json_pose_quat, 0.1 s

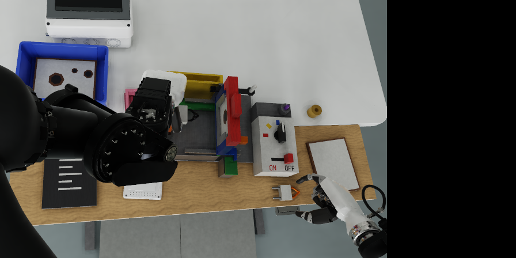R 213 -174 45, 13 85 -50, 99 -14 2, 64, tips -116 102 153, -126 183 162, -106 114 121, -122 112 104, -143 110 95. L 381 113 155, -15 -54 -83, 99 -10 -11, 48, tips 47 104 187, 50 186 197, 52 125 145, 71 129 131, 93 133 126. Camera 153 203 774, 29 -17 -94, -4 -98 17
{"right": {"position": [0.213, -0.174, 0.045], "rotation": [0.319, -0.650, -0.573, -0.384], "gripper": 0.064, "thumb": [-0.116, 0.102, 0.153], "index": [-0.126, 0.183, 0.162], "middle": [-0.106, 0.114, 0.121], "ring": [-0.122, 0.112, 0.104], "little": [-0.143, 0.110, 0.095]}, "left": {"position": [0.381, 0.113, 0.155], "rotation": [0.151, 0.698, 0.654, -0.248], "gripper": 0.048, "thumb": [0.047, 0.104, 0.187], "index": [0.050, 0.186, 0.197], "middle": [0.052, 0.125, 0.145], "ring": [0.071, 0.129, 0.131], "little": [0.093, 0.133, 0.126]}}

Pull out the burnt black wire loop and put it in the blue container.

{"right": {"gripper": 0.068, "thumb": [-0.116, 0.103, 0.153]}, "left": {"position": [0.379, 0.111, 0.148], "rotation": [0.149, 0.699, 0.654, -0.249], "gripper": 0.054}}
